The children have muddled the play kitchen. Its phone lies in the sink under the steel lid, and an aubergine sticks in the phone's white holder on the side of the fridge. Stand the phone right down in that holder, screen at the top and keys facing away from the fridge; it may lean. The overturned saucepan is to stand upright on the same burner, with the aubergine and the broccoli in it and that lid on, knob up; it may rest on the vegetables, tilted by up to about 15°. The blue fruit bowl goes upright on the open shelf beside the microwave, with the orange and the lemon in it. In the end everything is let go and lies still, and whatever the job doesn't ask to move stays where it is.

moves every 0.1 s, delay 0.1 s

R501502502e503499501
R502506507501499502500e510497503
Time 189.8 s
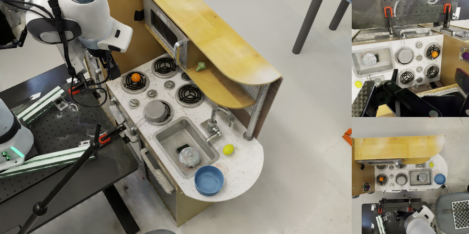C557 R444700424495596526450475583088e333612377

R505514515502498504500e521494506
R509523526504497506500e536490512
R514533535505496508500e551488519
R519543541505496510500e565487528
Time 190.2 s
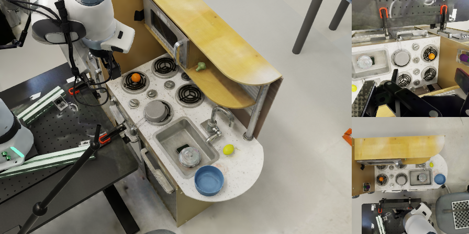C557 R443704428490596527450471582088e338611379

R523552545503496511500e576489539
R525562548502496511500e584493551
R526572548500496511500e588500563
R525582546497497510500e588509574
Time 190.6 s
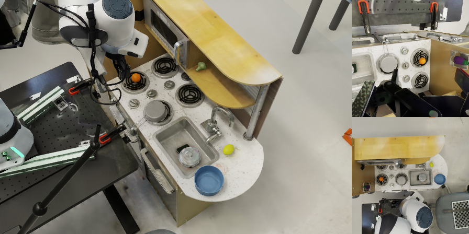C557 R445719442478592531451462578088e355608388

R524591541495497509500e585520584
R522599537493497507500e578531591
R521604530490497504500e568542598
R521608520487496501500e556553605
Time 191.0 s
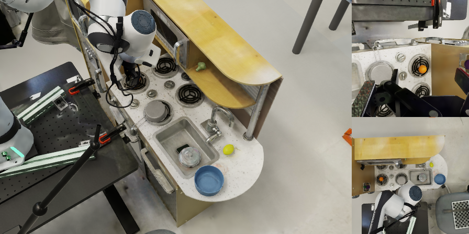C557 R447744454468591528454459579088e376612408

R521607511485495498500e543562605
R523602501484494495500e529569600
R524595493483493492500e517573593
R526586488483492490500e506575584
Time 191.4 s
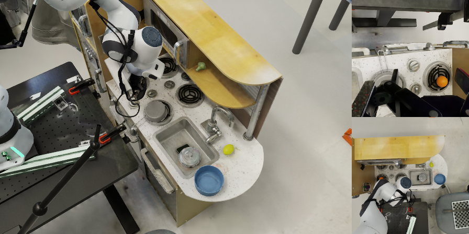C557 R448775458466593514451470582088e388627435

R527575485484491489500e497574574
R528564484486491488500e491571564
R528553483487491489500e488565552
R527542485489491489500e487557541
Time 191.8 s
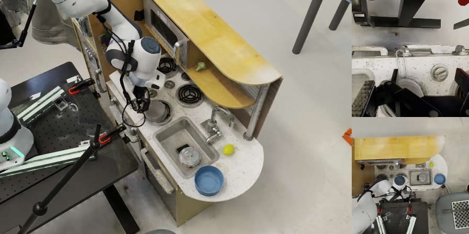C557 R451797453474596498444487582088e388645456

R524531488492492491500e488546531
R521520492495494493500e491533521
R517510496497496495500e495520512
R514503500499498496500
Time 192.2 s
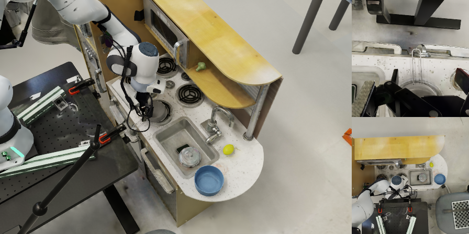C557 R455807449480597488438498578088e385658465

R512499502500499497500
R510498503
R509498502
R506500502
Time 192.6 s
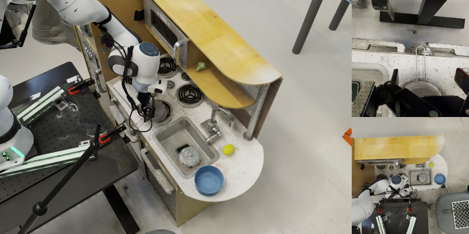C557 R457807449482597487437499578088e385660466

R503501501
hold
hold
hold
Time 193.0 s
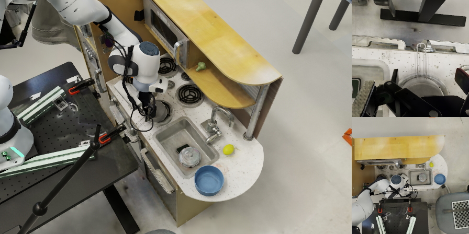C557 R458807449483598487437500578088e384660466

hold
hold
hold
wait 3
R500508501501498500460
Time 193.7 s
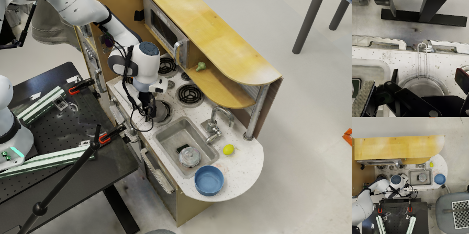C557 R458807449484598486437500578088e384661466

R501516501501497500460
R501524500500497500460
R500530500500497500460
R500532499500498500470
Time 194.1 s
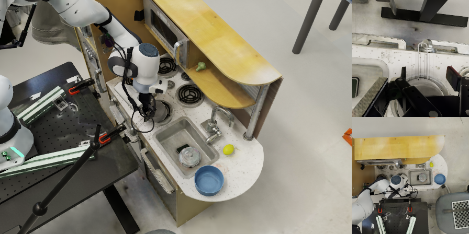C557 R458810449484598486435500576061e385663467

R500532499500499500480
R500527499501500500489
R501524500
R501516501
